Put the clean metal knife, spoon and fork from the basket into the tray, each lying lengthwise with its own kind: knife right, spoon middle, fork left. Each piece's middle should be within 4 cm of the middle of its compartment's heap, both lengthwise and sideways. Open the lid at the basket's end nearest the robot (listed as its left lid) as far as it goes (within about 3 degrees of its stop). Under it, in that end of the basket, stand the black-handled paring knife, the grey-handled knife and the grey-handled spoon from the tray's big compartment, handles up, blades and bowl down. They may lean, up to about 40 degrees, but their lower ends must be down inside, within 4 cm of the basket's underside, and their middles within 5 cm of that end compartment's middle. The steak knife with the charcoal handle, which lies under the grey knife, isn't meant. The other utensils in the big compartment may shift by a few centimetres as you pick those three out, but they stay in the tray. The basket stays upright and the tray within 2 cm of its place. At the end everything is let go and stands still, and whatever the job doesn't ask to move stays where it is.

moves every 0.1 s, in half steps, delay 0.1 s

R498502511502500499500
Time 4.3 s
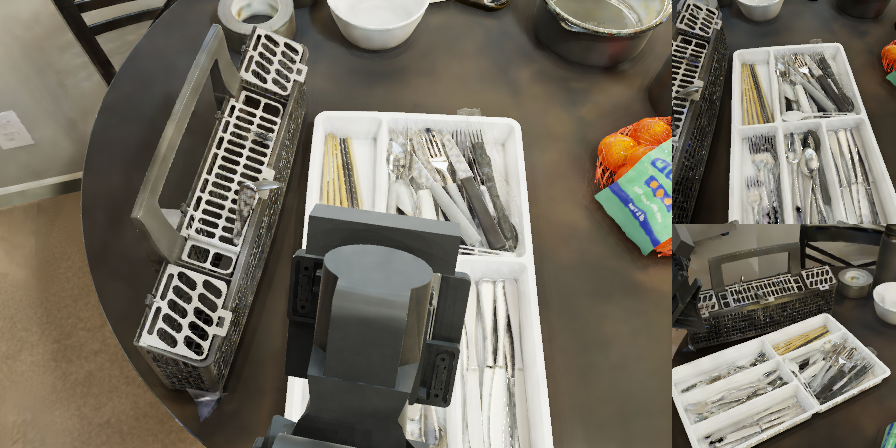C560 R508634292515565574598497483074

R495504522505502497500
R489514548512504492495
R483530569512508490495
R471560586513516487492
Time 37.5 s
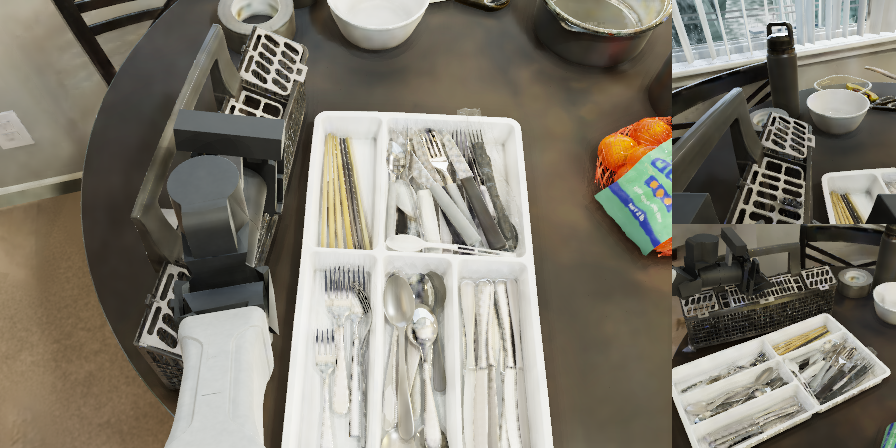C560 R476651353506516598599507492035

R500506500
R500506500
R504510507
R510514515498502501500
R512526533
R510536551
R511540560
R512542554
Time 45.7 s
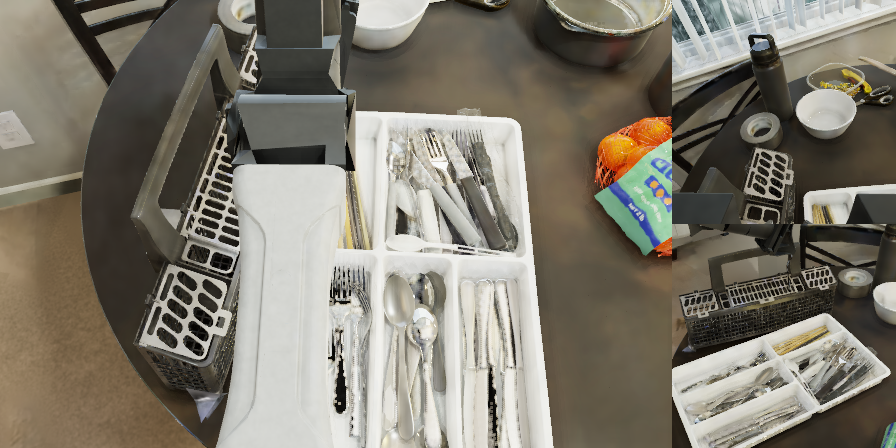C560 R491623360500542591598516493022

R522552421462496489500
R526558401454494485500
R532562388450492483500
R532564385447492482500
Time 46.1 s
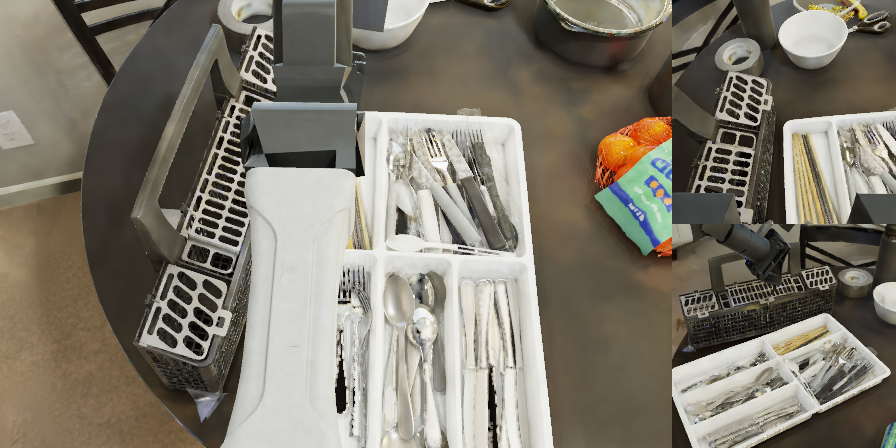C560 R494641346501568573599509490022

R529570395445492486500
R528576412446492490500
R526598435445494493500
R526622449440496496500
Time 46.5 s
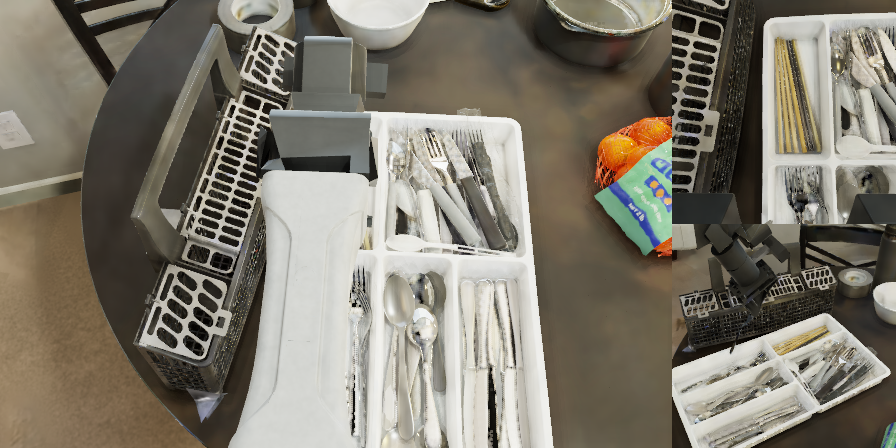C560 R497655327501590544600502493022

R520614468448498498500
R518590483460498498500
R514564500474498498500
R513556508479498497500
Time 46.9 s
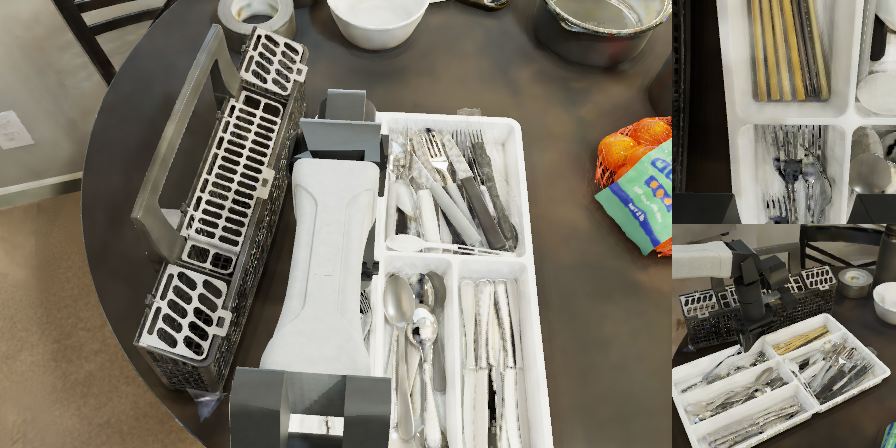C560 R499677319499599511600502494022

R512544511486498497500
R510538512491498497500
R509524511497498495500
R509514511499498496500
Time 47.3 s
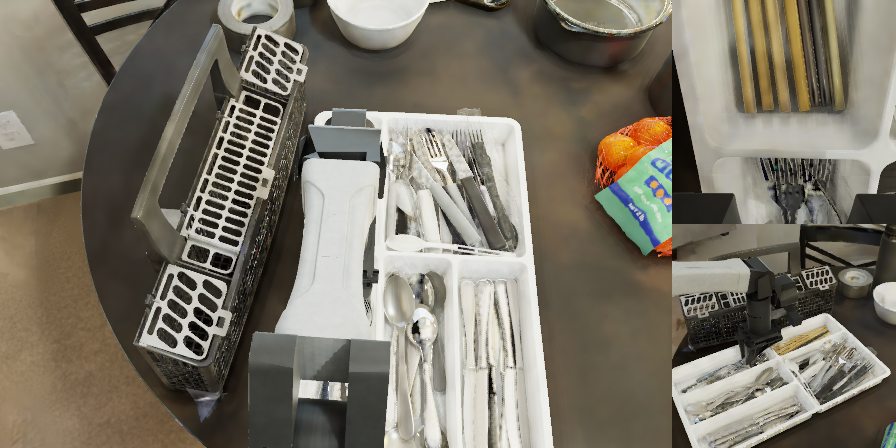C560 R500687319498600499600502494022

R509502511
R510496512504498495500
R510492512504498495500
R510492512504500495500
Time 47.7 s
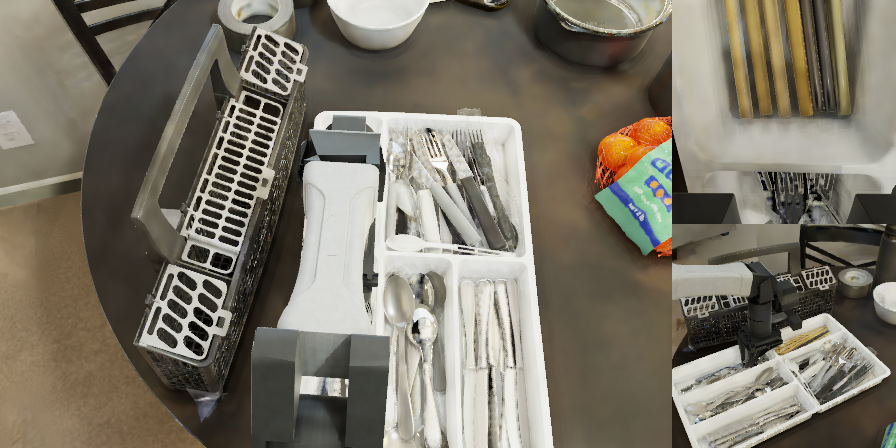C560 R500689319498600497600502494022

R510492512504500495500
R509492511504500495500
R509492506
R507494503
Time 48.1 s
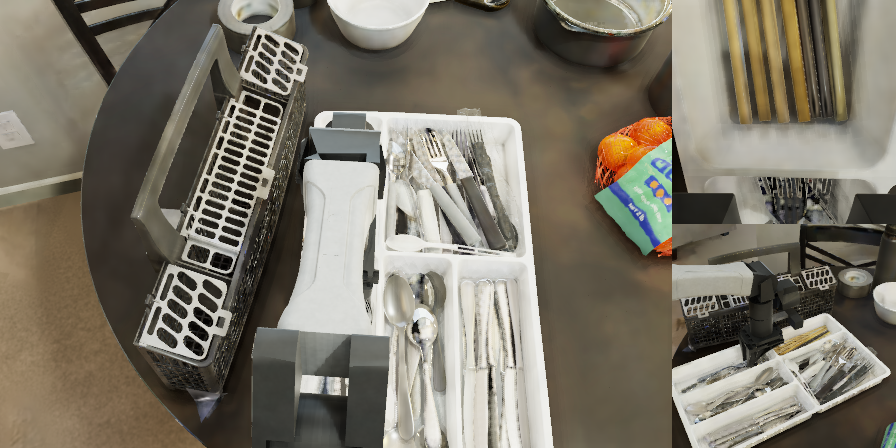C560 R500689320499600499600501494022

R504494502
R504494502
R501494502
R500498500
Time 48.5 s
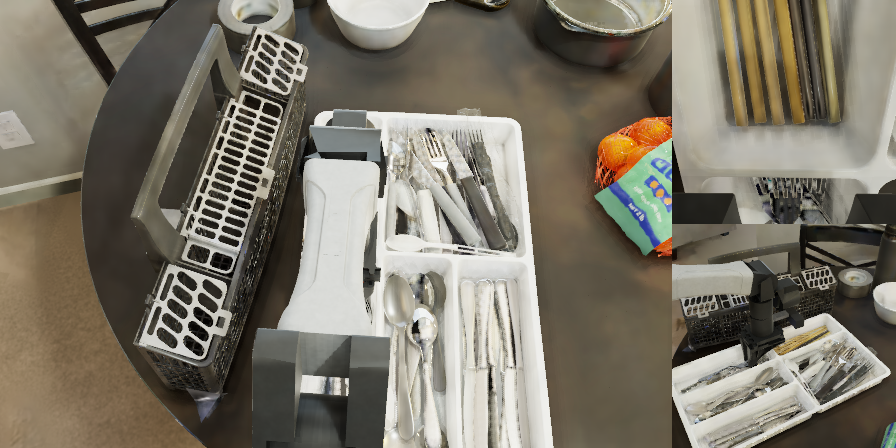C560 R501688321500600500600500494022

hold
hold
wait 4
R498500497498500501515
R498500497498500501515
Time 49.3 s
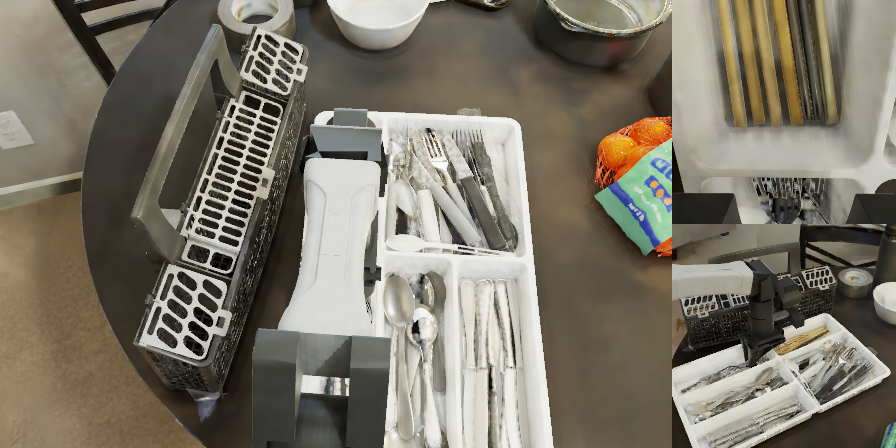C560 R501688321501600500600499494024

R499500498498500501510
hold
hold
hold
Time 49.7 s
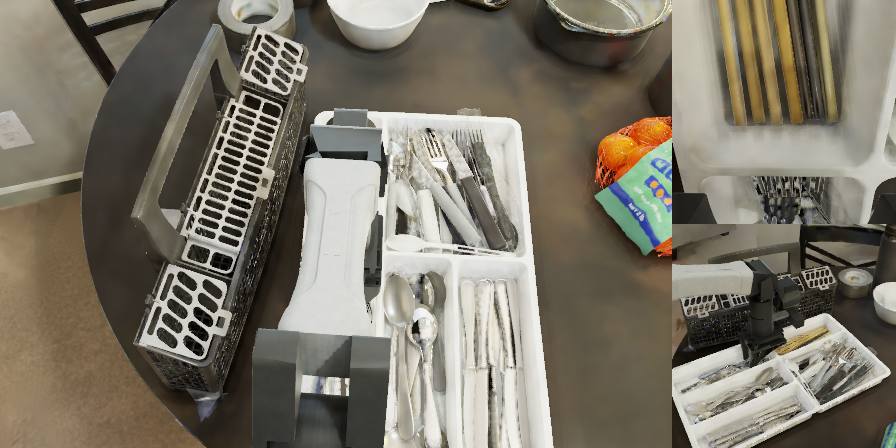C560 R501688321501600499600499494037

hold
R499492503504500499500
R501484504509500499500
R498458501519500500500
R498428501529500497500
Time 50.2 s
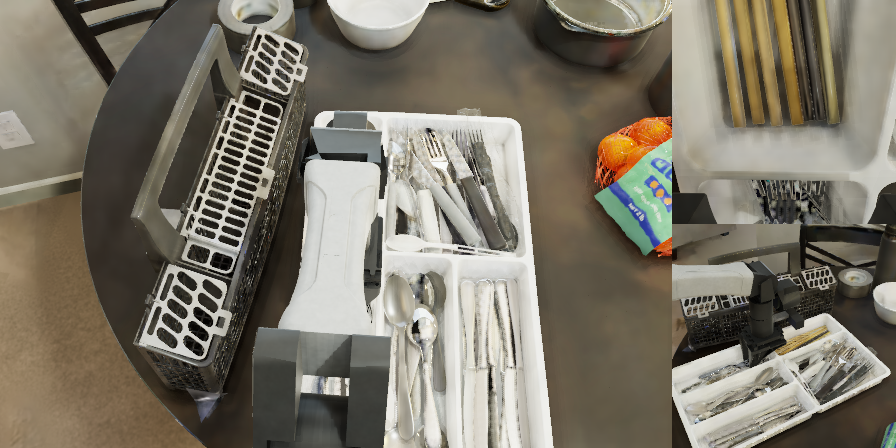C560 R501690320501600500600499494037

R496400512546498501500
R491392523557496506500
R480426528563490519495
R467466526562484529495
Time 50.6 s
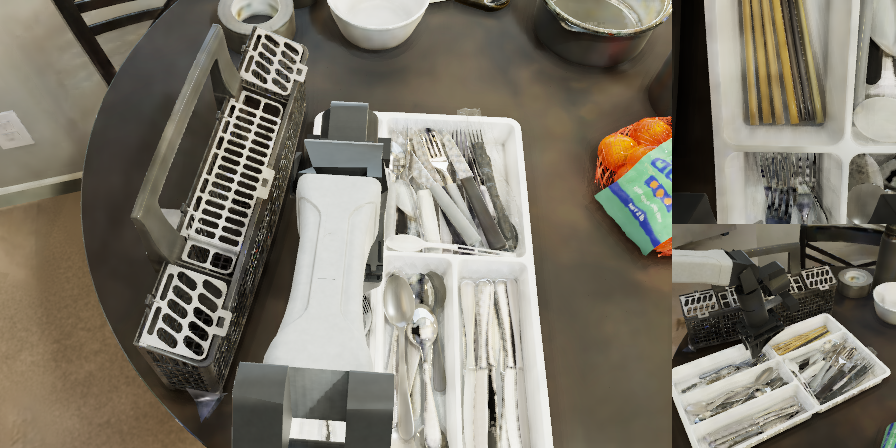C560 R501679324501597526600501495035

R455492508561474534490
R444498491560466537493
R436482468563458533490
R433464456568454530500
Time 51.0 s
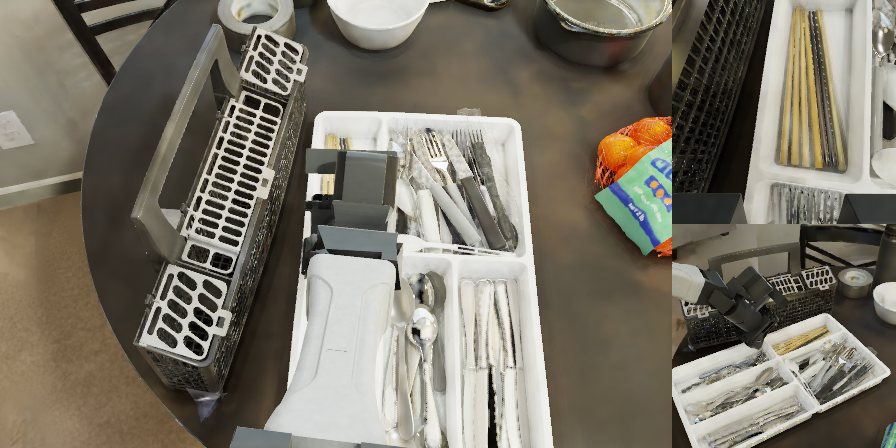C560 R497680329483577561599514509020

R428450430570448523490
R426448410569446517495
R426454391562448510495
R428458384557450506500
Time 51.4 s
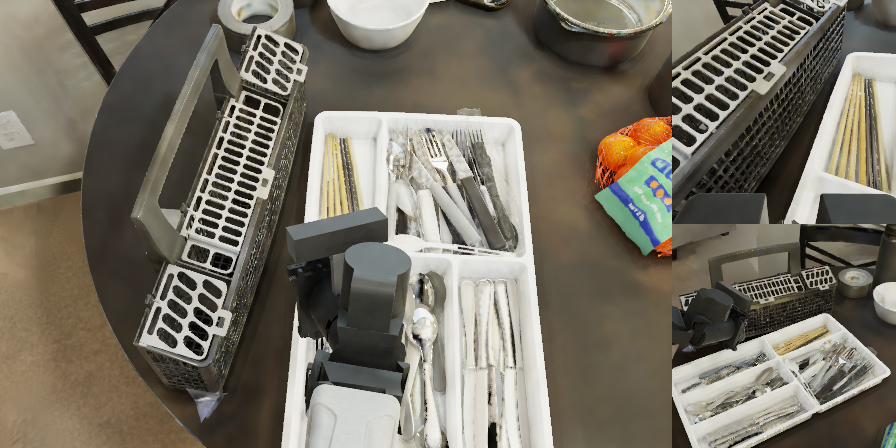C560 R489675321461543581592513537006

R439466394545456504500
R447474405534464501500
R461482430523474499495
R470484448516480499495
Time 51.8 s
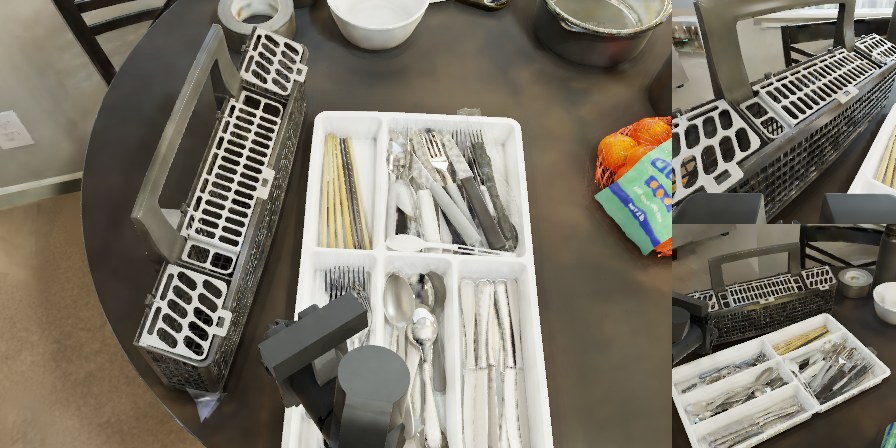C560 R482671307445522581583502556004

R483486471512488499500
R488488482507492500500
R491490487504494499500
R494490487
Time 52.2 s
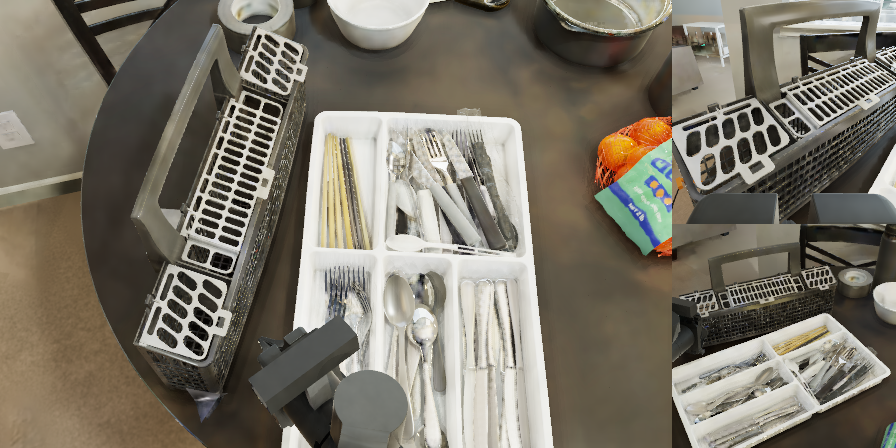C560 R480670303440518578580500561000

R495490489
R496492491
R496496491
R497500492
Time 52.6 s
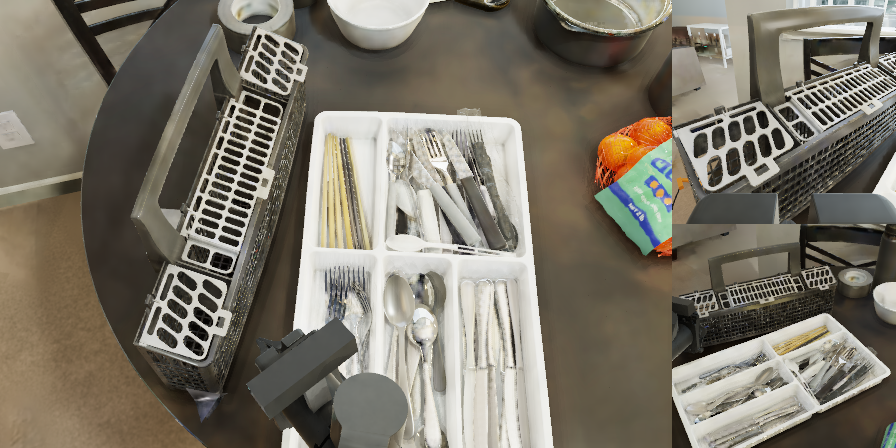C560 R479669303439517578579499562000

hold
hold
hold
hold
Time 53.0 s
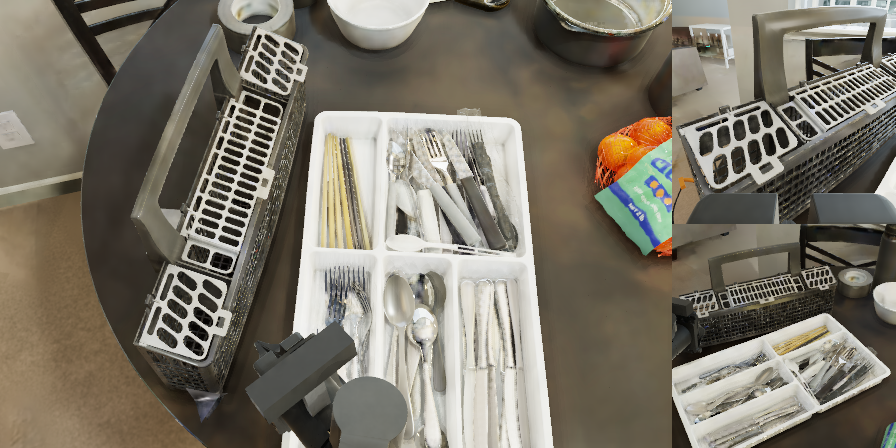C560 R479669302439517577578499562000

R489500505
R478500510
R469500518
R461502524499500503500
R464504529
R466506532495504503500
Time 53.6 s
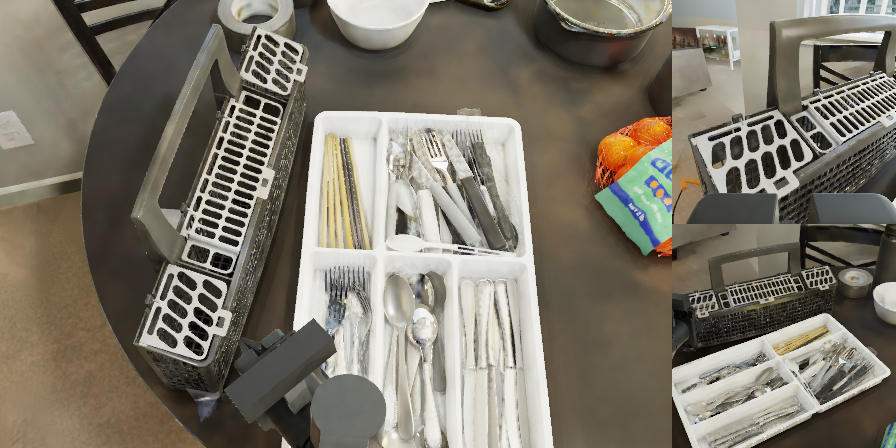C560 R474668303437516576576497564000

R479490530495506503500
R491472530499508503500
R499460527501510502500
R498446526506512501500
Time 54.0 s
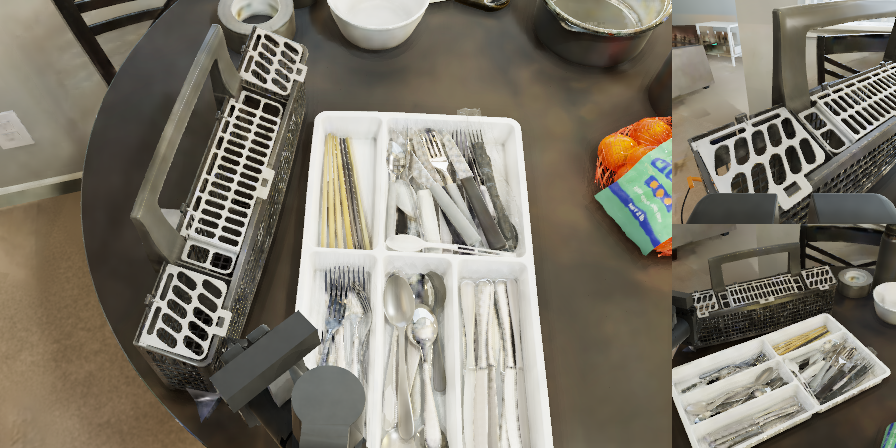C560 R471670303437519576577501564000

R497426524508520502500
R497414524508528502500
R489406527508540502500
R481402529509548503500
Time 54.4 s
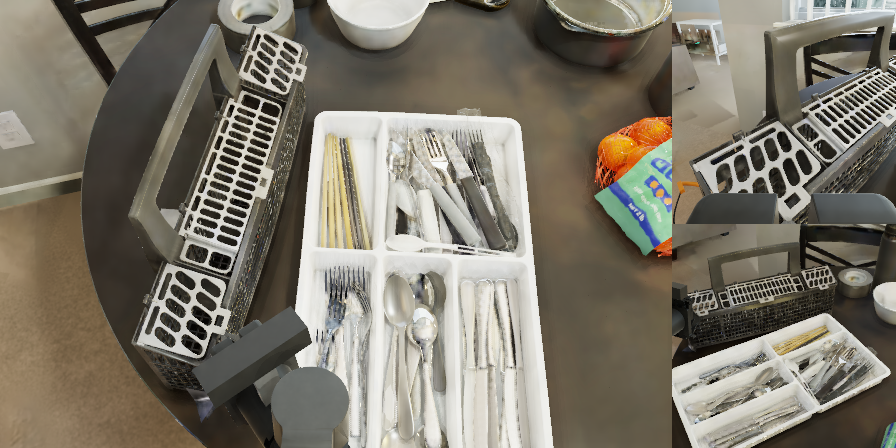C560 R470664303445521581583500556000

R473406532508554504500
R474414534506560506500
R478426536506560506500
R480432535507556507500
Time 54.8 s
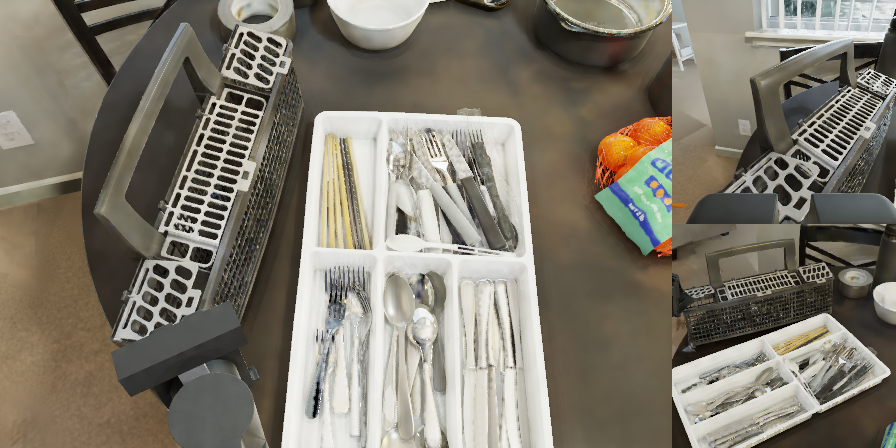C560 R462654303461521589591498541000

R488444532507546507500
R490456528506534506500
R492474524502524503500
R487484520499516503500
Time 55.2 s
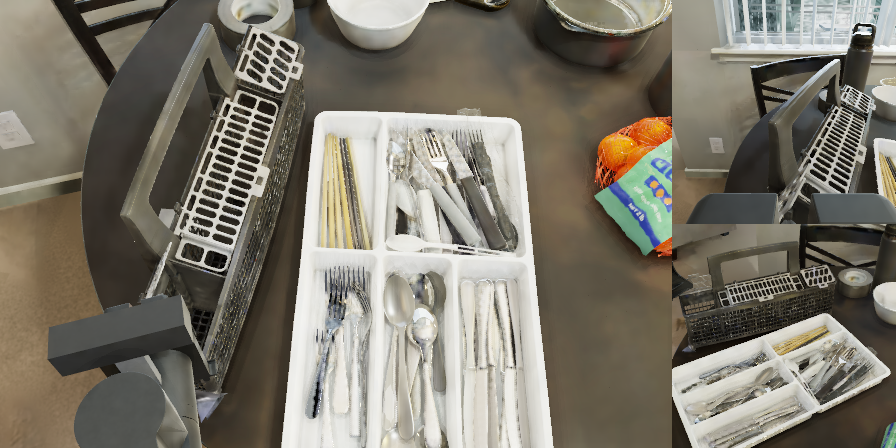C560 R458647306477517596597497524000

R488486518501510504500
R489484517501508504500
R490484514502506503500
R487484513502504503500
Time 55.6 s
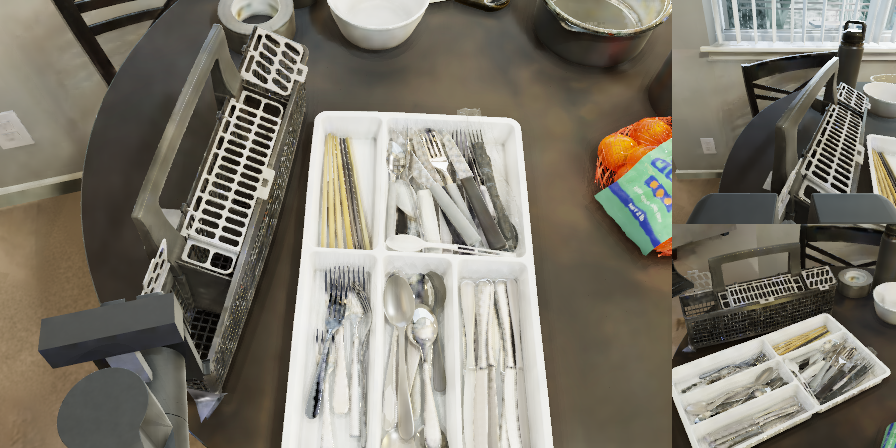C560 R458647306481518596598497520000

R487484513
R487484513
R491486511
R494492506
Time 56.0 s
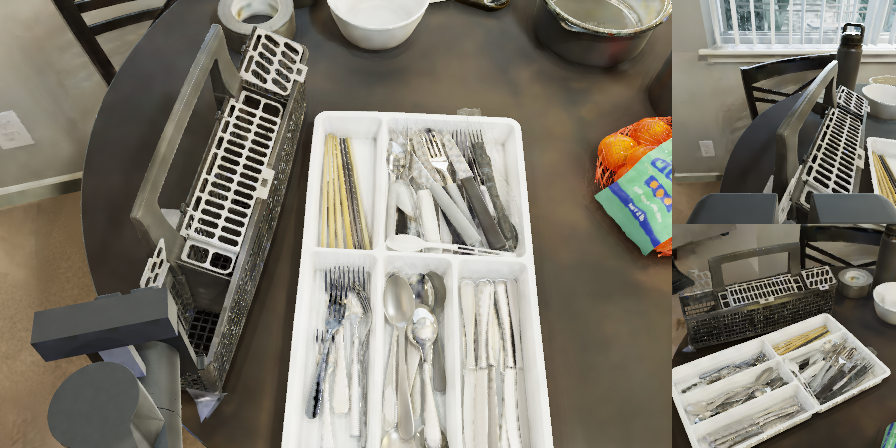C560 R457646308482517597598498519000

R498498504
hold
hold
hold
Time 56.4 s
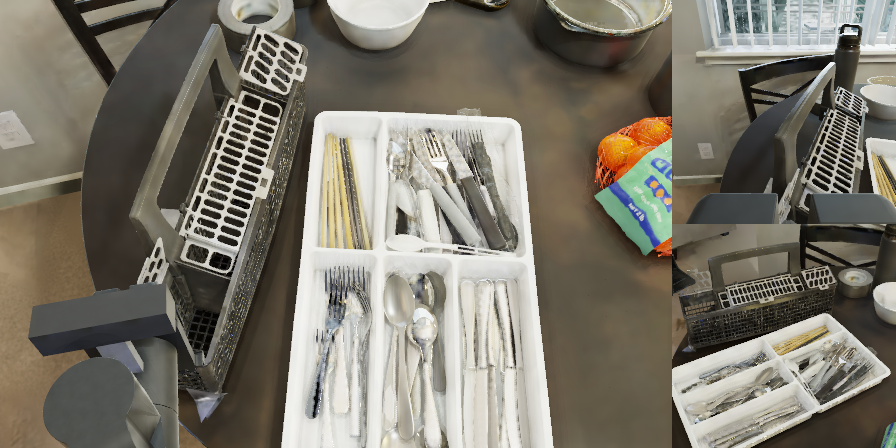C560 R457645308483517597598498518000

hold
R509498496
R522500493
R545500485
R567502475
R570506487493500497506
R563520504484500494506
R549524545476498492507
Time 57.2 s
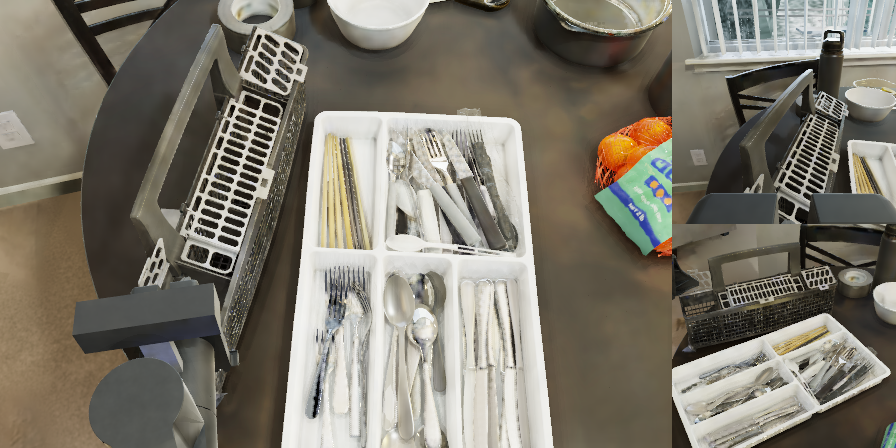C560 R466644308486518597599500515000

R542502582477498494506
R553502613471500495507
R566514625465502497506
R584532624462502501506
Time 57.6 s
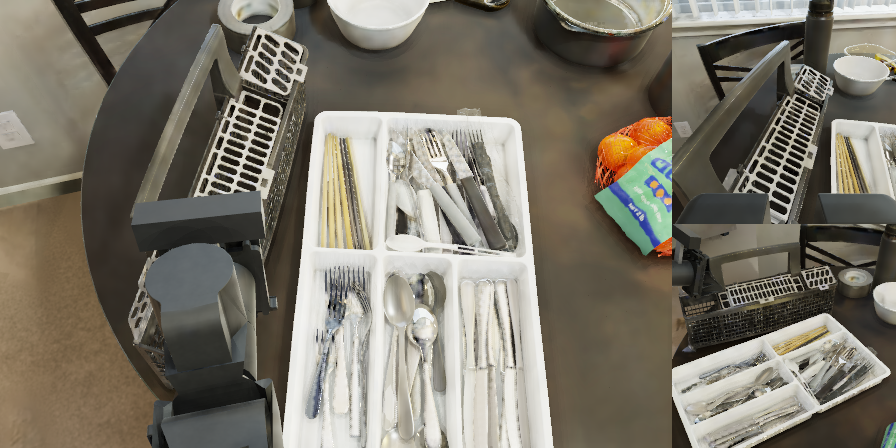C560 R475646322490537592599500511006

R594542617463502505500
R607556600463502510506
R613566591463502513500
R618578570465504516506
